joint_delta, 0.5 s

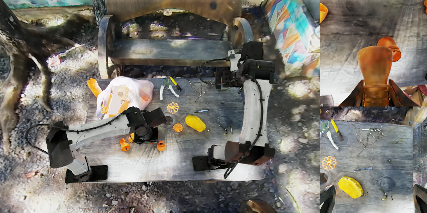R joints -13 76 97 -83 -5 -12, 274 -361 309, 48 -2 -88, -2 -100 2, 98. L joints -70 97 79 -64 5 -70, 103 -12 126, -3 -17 -99, 1 -99 17, 30. Camera -156 -42 937, 47 -3 -88, -9 -100 -1

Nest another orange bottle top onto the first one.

L614719779278842484487
